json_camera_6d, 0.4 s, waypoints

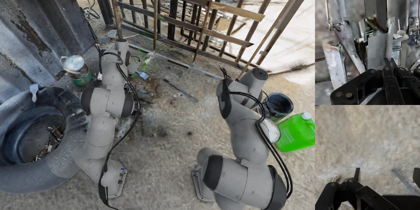R 429 -16 1027, 0 34 94, -99 14 -5, 84. L -250 -154 1256, -10 68 72, -28 68 -68, 5. Camera 1190, -2 -46 -89
{"right": {"position": [0.429, -0.016, 1.027], "rotation": [0.144, 0.932, -0.333, -0.990, 0.136, -0.050], "gripper": 0.084}, "left": {"position": [-0.250, -0.154, 1.256], "rotation": [0.956, 0.267, -0.120, -0.275, 0.681, -0.678], "gripper": 0.005}}

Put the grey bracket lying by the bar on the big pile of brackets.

{"right": {"position": [0.429, -0.016, 1.027], "rotation": [0.145, 0.932, -0.332, -0.989, 0.136, -0.049], "gripper": 0.084}, "left": {"position": [-0.303, -0.105, 1.269], "rotation": [0.973, 0.193, -0.123, -0.222, 0.655, -0.722], "gripper": 0.000}}
